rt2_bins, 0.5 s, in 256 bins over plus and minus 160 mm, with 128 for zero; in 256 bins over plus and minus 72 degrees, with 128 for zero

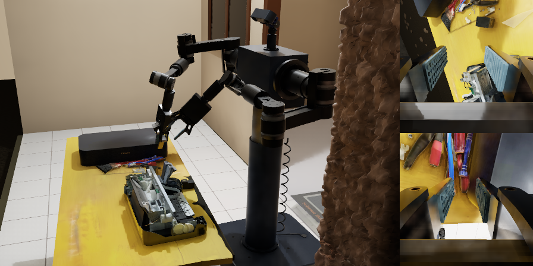R 458 -236 101, 10 -34 -94, 10 -93 35, 27. L 452 -32 226, 60 -31 -73, -65 34 -68, 48. Camera 950 1675 873, -32 -88 -34, -94 35 0

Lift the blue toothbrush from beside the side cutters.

0 123 138 114 128 128 128 201 128 128 128 128 128 128 105
